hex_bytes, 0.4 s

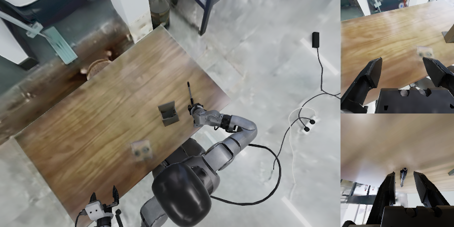R 121 947 190, -9 87 49, -98 0 -18, 34. L -264 774 -196, -25 59 76, 94 -3 34, 80. Camera 965, 0 99 15, 100 0 0

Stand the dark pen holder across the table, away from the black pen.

7547F556080380B7EA3F3800800800800800800000
